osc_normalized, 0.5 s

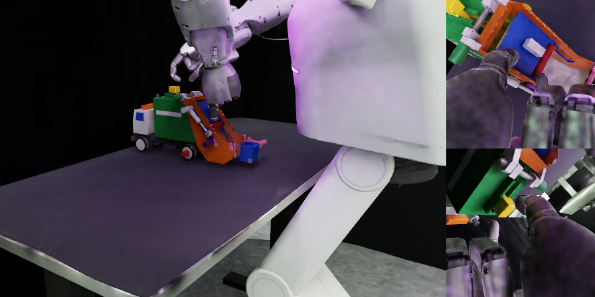R 542 -24 220, -11 54 -83, -99 -5 10, 34, tips -41 -73 200, -37 -114 198, -18 -75 99, 1 -78 91, 19 -87 80. L 401 40 170, 53 -73 -42, -58 4 -81, 36, tips -46 73 198, -44 118 198, -17 75 101, 3 76 93, 21 82 84. Camera -227 922 338, 54 -80 -26, -83 -56 0

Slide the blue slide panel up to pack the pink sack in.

[-0.096, -0.141, -0.059, 0.083, 0.216, 0.006, 0.23, 0.000, 0.000, 0.000, 0.000, 0.000, 0.000, 0.000, 0.000, 0.000, 0.000, 0.000, 0.000, 0.000, 0.000, 0.000, 0.015, 0.060, 0.006, 0.015, -0.143, -0.187, 0.18, 0.000, 0.000, 0.000, 0.000, 0.000, 0.000, 0.000, 0.000, 0.000, 0.000, 0.000, 0.000, 0.000, 0.000, 0.000]
